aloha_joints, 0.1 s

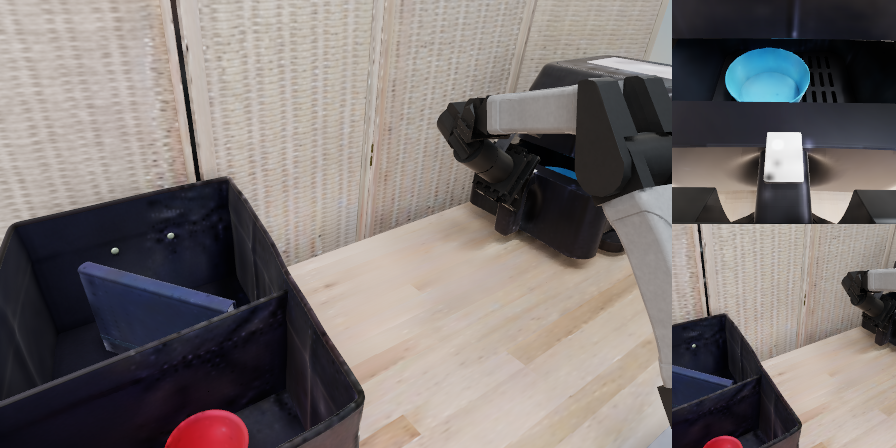R joints -15 134 116 -53 55 67, 458 -246 91, -4 -84 -54, -100 4 0, 29. Camera -9 461 491, 72 -48 -50, -54 -84 2
[-0.269, 2.345, 2.028, -0.923, 0.954, 1.171, 0.39]

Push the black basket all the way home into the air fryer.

[-0.324, 2.316, 2.035, -0.876, 0.933, 1.080, 0.00]
